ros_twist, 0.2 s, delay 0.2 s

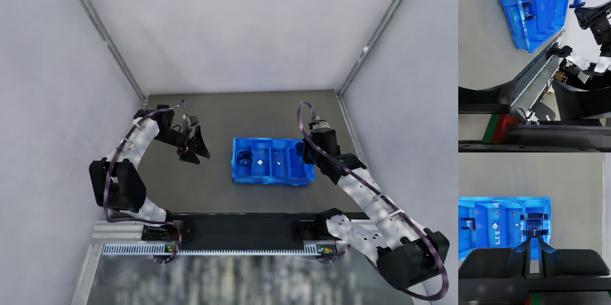R 271 -259 157, 72 -4 -70, -6 -100 0, 12. L 242 151 199, -7 -80 -59, -13 -58 80, 83. Camera -103 19 855, 48 4 -87, 0 -100 -4

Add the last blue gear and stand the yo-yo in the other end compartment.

right_twist: {linear: {x: 0.000, y: -0.001, z: -0.129}, angular: {x: 0.00, y: 0.00, z: 0.00}}
right_gripper: {position: 0.000}
left_twist: {linear: {x: 0.000, y: 0.000, z: 0.000}, angular: {x: 0.00, y: 0.00, z: 0.00}}
left_gripper: {position: 0.084}
